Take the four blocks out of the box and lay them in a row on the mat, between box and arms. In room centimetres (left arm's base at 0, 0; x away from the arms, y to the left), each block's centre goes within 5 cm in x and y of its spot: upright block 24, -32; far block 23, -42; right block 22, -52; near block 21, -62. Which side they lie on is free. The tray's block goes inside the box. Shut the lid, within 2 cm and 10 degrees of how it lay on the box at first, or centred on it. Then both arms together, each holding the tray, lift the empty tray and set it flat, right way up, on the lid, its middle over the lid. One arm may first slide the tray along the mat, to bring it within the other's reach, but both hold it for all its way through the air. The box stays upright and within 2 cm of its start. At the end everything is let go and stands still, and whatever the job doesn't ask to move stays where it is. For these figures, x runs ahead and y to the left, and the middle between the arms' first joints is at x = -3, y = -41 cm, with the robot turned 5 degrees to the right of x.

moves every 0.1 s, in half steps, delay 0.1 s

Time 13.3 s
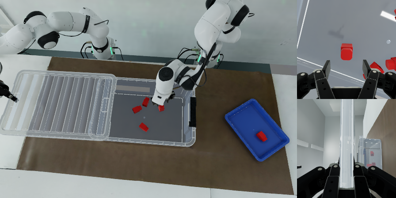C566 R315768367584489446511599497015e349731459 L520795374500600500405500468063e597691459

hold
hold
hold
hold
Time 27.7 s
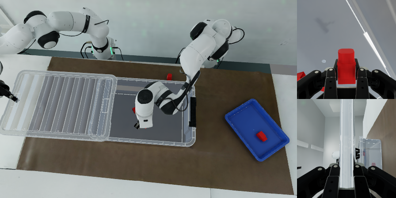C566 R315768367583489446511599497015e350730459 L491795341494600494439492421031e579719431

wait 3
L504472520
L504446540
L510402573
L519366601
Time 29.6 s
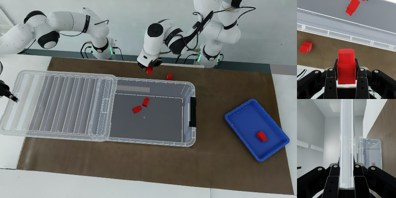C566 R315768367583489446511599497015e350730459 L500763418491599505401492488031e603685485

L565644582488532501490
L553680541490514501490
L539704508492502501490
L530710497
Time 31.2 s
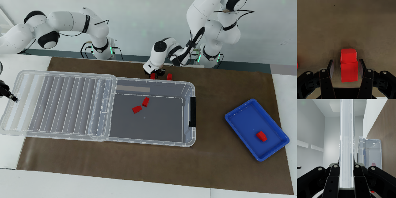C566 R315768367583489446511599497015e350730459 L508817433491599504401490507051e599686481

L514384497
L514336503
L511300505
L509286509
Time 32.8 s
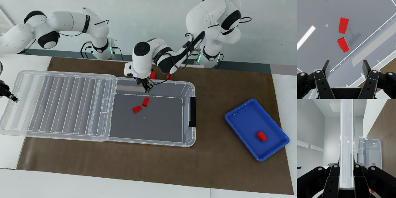C566 R315768367583489446511599497015e350730459 L490768384498600498437501577064e589695457

L441620436506534495500
L458640466506522495500
L470626483504514498500
L481606490500510498500
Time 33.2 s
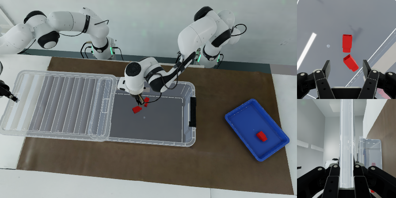C566 R315768367583489446511599497015e350730459 L482785373499600500449499586064e580707443

L491564495500510498500
L498532498498508498500
L500510500498508498500
L502504500498508498500
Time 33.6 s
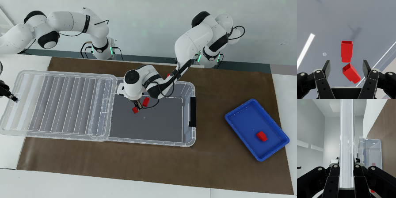C566 R315768367583489446511599497015e350730459 L480795372499600501450498587064e578711440

L502504502498508498500
L502504502498508498500
L502504502498506498500
L502502502
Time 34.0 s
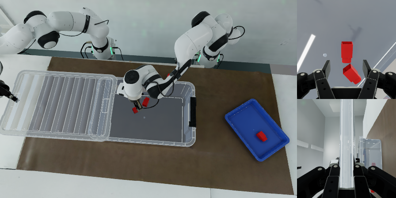C566 R315768367583489446511599497015e350730459 L480795372499600501452499588064e578711440

L504500502
L504498502
L504498502
L502498502
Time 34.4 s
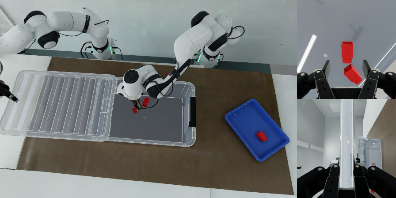C566 R315768367583489446511599497015e350730459 L480795372500600500453500588064e577711440

L502500504
hold
hold
hold
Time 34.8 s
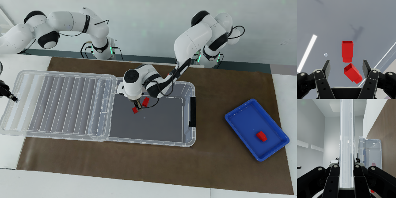C566 R315768367583489446511599497015e350730459 L480795372500600500453500588064e578710441

hold
L498522498
L496546498
L494572497
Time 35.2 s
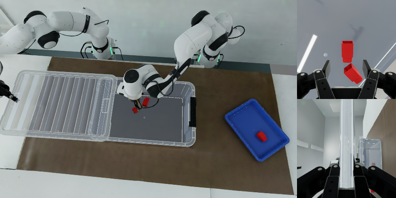C566 R315768367583489446511599497015e350730459 L481796372500600500453500588064e578710440

L492590497
L487596495
L487594495
L487584493
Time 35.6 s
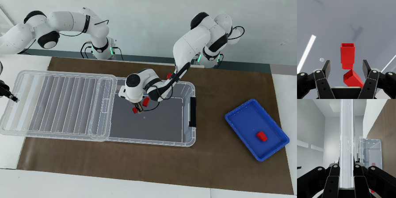C566 R315768367583489446511599497015e350730459 L481807372500600501453499588064e577712439

L487572493
L487548493498500498460
L487528493498498498460
L487514493498498498460
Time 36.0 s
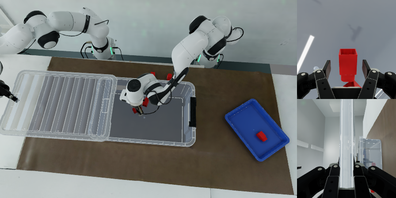C566 R315768367583489446511599497015e350730459 L481816372499600502454498589055e576715437

L487508493498498498460
L487508493498498498467
L487508493498498498468
L487480493498498498468
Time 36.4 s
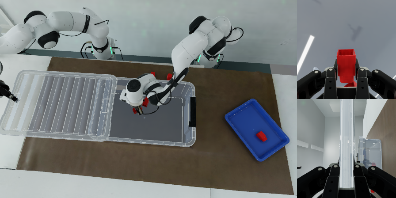C566 R315768367583489446511599497015e350730459 L481817372500600501454499589032e576715437

L487454493498498500468
L491414495
L500380498
L504378504
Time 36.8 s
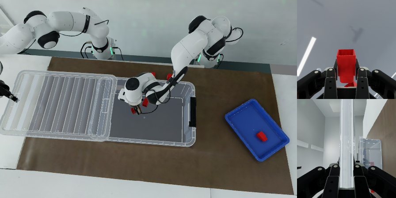C566 R315768367583489446511599497015e350730459 L479811370499600499454500589032e575715437

L507388509
L507428513506498497490
L506464517508500499490
L504488518508500499490
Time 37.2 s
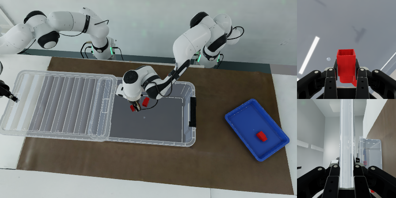C566 R315768367583489446511599497015e350730459 L479796369500600497453503588032e576712440

L502496518508500499490
L502496518508500499490
L502496518508500499490
L499494514508500501490
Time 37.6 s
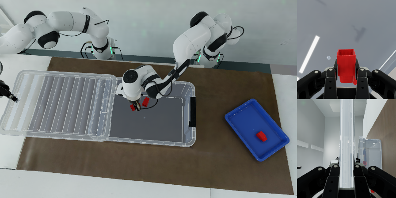C566 R315768367583489446511599497015e350730459 L479796370501600498453502588032e576711440

L499494508
L498494504
hold
hold
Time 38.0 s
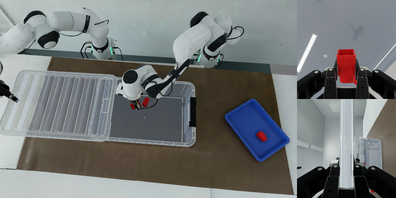C566 R315768367583489446511599497015e350730459 L479795371500600500452500588032e576711440

hold
hold
hold
hold
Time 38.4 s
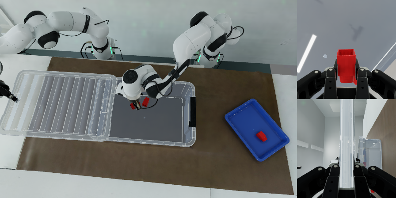C566 R315768367583489446511599497015e350730459 L479795371500600500453500588032e576711440

hold
hold
hold
L504470504
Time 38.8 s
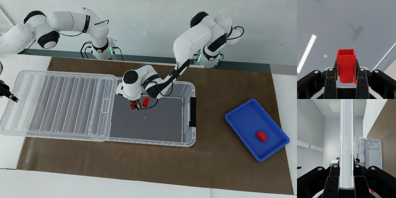C566 R315768367583489446511599497015e350730459 L479795371500600501453499588032e577711440

L509436507
L516382516
L525338526
L528338559496482498490
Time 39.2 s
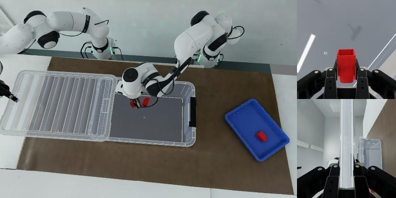C566 R315768367583489446511599497015e350730459 L480787372500600502453498588032e577710441

L527356590496464498490
L524410632496438496490
L523458662496420496490
L525494684495408494490
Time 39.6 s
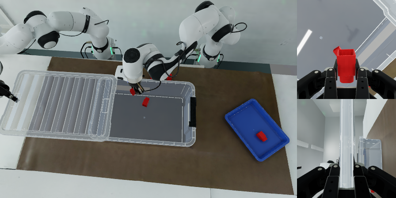C566 R315768367583489446512599497015e350730459 L480765385498600503439496579031e582701450

L530508692493402495490
L535514685491400495490
L537516679492400497490
L536546649490412497490
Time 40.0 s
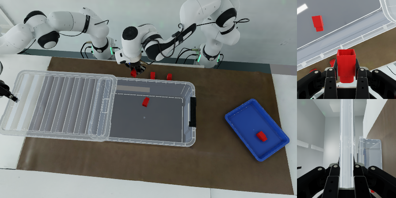C566 R315768367583489446512599497015e350730459 L480765415500600505410498544031e587692465

L533576623490426499490
L530628575492450501490
L526668537494468503490
L523692510494480503490
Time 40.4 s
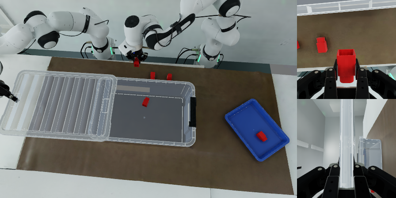C566 R315768367583489446512599497015e350730459 L482775434501600503401501514031e592688475

L518700498494486503490
L511678493494490501490
L505654489494492501490
L501616488492494501490
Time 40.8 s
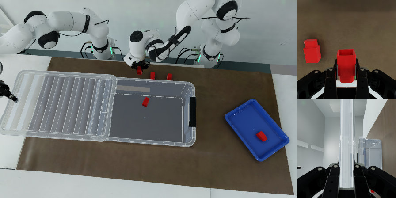C566 R315768367583489446512599497015e350730459 L485803436500600504400500509031e589690471

L499590488492494501490
L499554490490496501490
L499528492490496501490
L499510492490496501520
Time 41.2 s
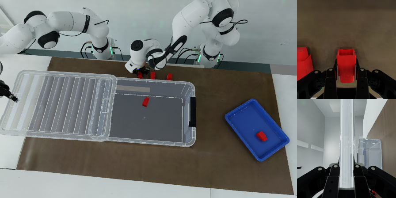C566 R315768367583489446512599497015e350730459 L485817436501600505400500509031e584693465

L499502490490496501520
L501502490490496501520
L501502490490496501514
L501470494492496501500
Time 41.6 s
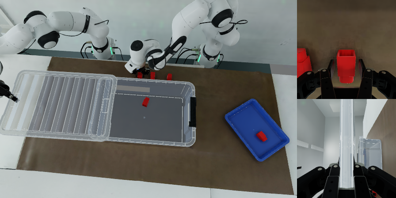C566 R315768367583489446512599497015e350730459 L484817436500600504400500508050e584693465

L504438498494498501500
L506382497
L510336497
L511302505
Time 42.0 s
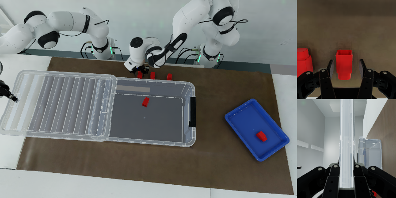C566 R315768367583489446512599497015e350730459 L483810434499600500400500507051e586692468

L511290511
L515300492504506500512
L517316470506510499512
L526370417508520499511
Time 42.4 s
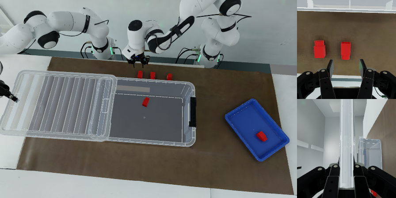C566 R315768367583489446512599497015e350730459 L484780432500600496400500505058e593687476

L529418370512528499500
L531466338514534499500
L530496324514536499500
L524514321512538499500
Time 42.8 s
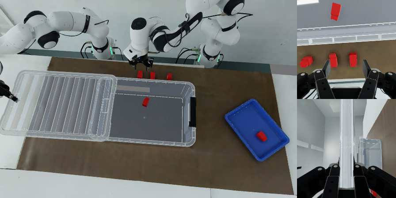C566 R315768367583489446512599497015e350730459 L490765413499600495401500516063e595688474

L520522321510540497500
L515556354508534497500
L510588386508530497500
L504622441508520497500
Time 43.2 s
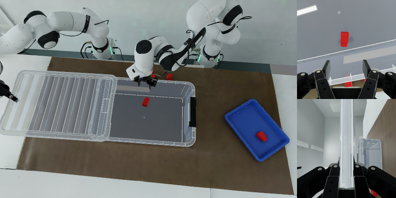C566 R315768367583489446512599497015e350730459 L495770388499600498405500531063e591692462

L496642480506516499500
L494628505504510500500
L502608516502510500500
L505562514500508500500
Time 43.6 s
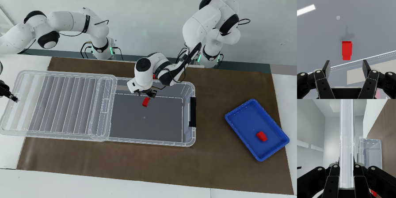C566 R315768367583489446512599497015e350730459 L494790383500600501407500536063e587696454

L505526510500506500500
L504504504
L504498500
L504496500
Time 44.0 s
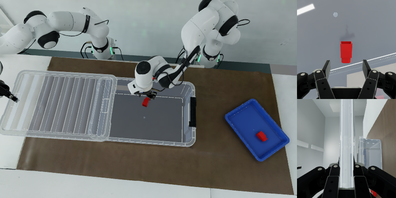C566 R315768367583489446512599497015e350730459 L494796384501600501407500537063e587697454

L504496500
L504496500
L504496502
L504498502
L504498502
L504500500
L504500500
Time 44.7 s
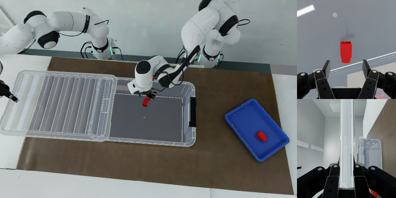C566 R315768367583489446512599497015e350730459 L494795384500600500408500538063e587697454

L504502502
L502502502
hold
hold
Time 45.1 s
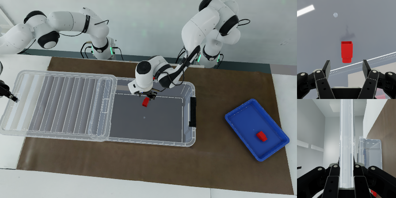C566 R315768367583489446512599497015e350730459 L495795384500600501408500538063e587697454

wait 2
L498522498
L496546496
L496572496
L493590493
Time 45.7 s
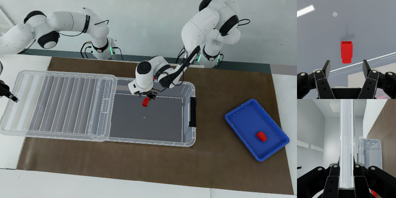C566 R315768367583489446512599497015e350730459 L495798385500600500408500539063e587697453

L491598491
L489598489
L489586489
L489576489
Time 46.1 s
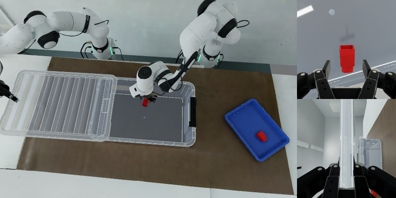C566 R315768367583489446512599497015e350730459 L495810385500600501409500540063e585699450

L489550491500494500460
L489530491498494500460
L489516493498494500460
L491510493498494498460
